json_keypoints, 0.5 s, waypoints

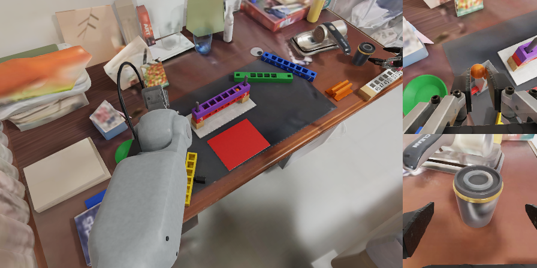R 659 -680 77, 89 16 -42, 18 -98 1, 99. L 666 222 196, 62 -14 -77, -22 -98 1, 17. Camera 231 308 814, 47 -22 -86, -44 -90 -1
{"right": {"points": [551.6, -698.6, 127.6, 648.0, -620.8, 76.4, 669.2, -738.4, 77.1]}, "left": {"points": [590.9, 239.8, 287.8, 661.9, 204.6, 195.8, 669.8, 240.3, 195.6]}}

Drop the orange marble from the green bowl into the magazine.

{"right": {"points": [551.7, -698.7, 127.7, 648.0, -620.6, 76.4, 669.3, -738.8, 77.1]}, "left": {"points": [587.3, 224.2, 287.3, 659.0, 193.0, 195.0, 665.4, 221.9, 195.0]}}
